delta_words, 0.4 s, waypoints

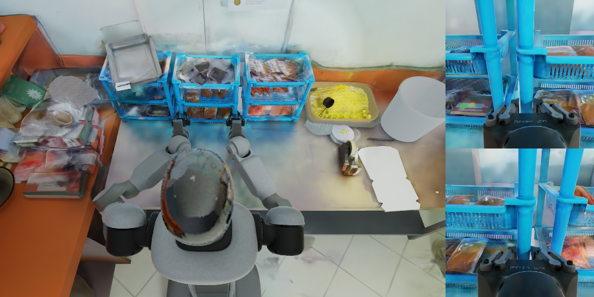R 67 1097 879, 0 33 94, 100 -1 0, 25. L -211 1102 881, -8 34 94, 100 1 8, 25. Camera 1193, 0 86 51, 100 0 0

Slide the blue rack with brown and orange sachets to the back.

R left 2 up 8 away 15 tipaway 1 close 25 L right 3 up 7 away 14 tipaway 1 ccw 1 close 25
